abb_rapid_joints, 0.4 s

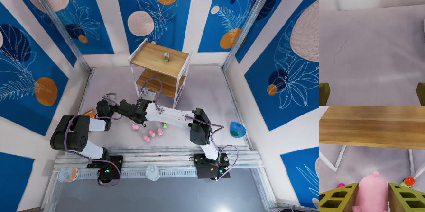R joints 68 120 110 -71 59 83, 293 39 213, 83 -23 -51, -31 -95 -7, 29. L joints -2 90 20 49 4 2, 384 283 87, 92 -10 -38, -12 -99 -2, 93. Camera -110 -12 850, 50 0 -87, -2 -100 -1
T_ROB_R: MoveAbsJ [67.9,119.5,110.3,-70.6,58.9,83.0], vmax, fine, tool0;
T_ROB_R: g_MoveTo 29.5;
T_ROB_L: MoveAbsJ [-2.1,90.0,20.2,48.6,3.8,2.2], vmax, fine, tool0;
T_ROB_L: g_MoveTo 93.0;

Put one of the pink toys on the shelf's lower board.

T_ROB_R: MoveAbsJ [61.5,127.0,120.1,-78.9,64.9,84.6], vmax, fine, tool0;
T_ROB_R: g_MoveTo 7.9;
